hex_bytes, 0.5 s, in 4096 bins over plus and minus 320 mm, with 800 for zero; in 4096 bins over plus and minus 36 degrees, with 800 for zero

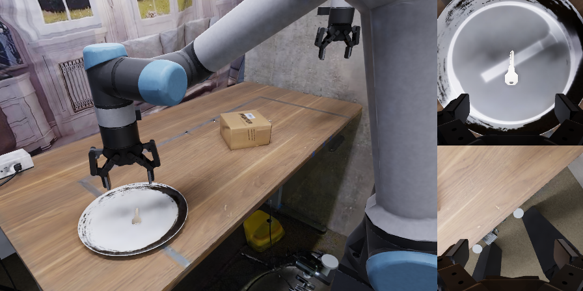R 400 185 995, 2 100 -1, 99 -2 15, 85. L -206 380 528, 1 100 -1, 97 -1 25, 85. Camera 495, 0 47 88, 100 0 0

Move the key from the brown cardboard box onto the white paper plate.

800800800800800800004801800802800800800005
